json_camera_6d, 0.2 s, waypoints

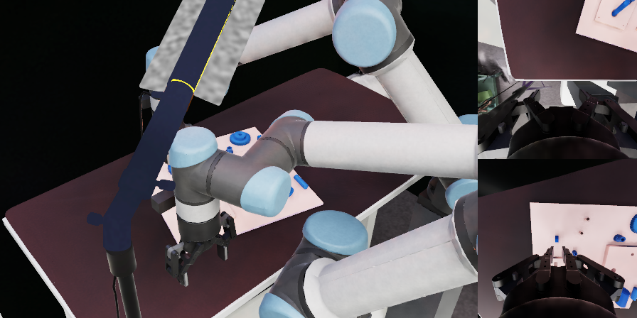R -176 -8 1402, 1 79 61, 88 -29 37, 20. L -67 206 1002, 2 79 61, 75 -42 51, 85. Camera 925, -1 -79 -61
{"right": {"position": [-0.176, -0.008, 1.402], "rotation": [-0.468, -0.539, 0.701, 0.884, -0.292, 0.365], "gripper": 0.020}, "left": {"position": [-0.067, 0.206, 1.002], "rotation": [-0.659, -0.451, 0.602, 0.752, -0.416, 0.511], "gripper": 0.085}}

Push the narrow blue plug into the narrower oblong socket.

{"right": {"position": [-0.187, -0.006, 1.420], "rotation": [-0.468, -0.538, 0.701, 0.884, -0.293, 0.365], "gripper": 0.020}, "left": {"position": [-0.066, 0.206, 1.002], "rotation": [-0.659, -0.450, 0.602, 0.752, -0.416, 0.512], "gripper": 0.085}}
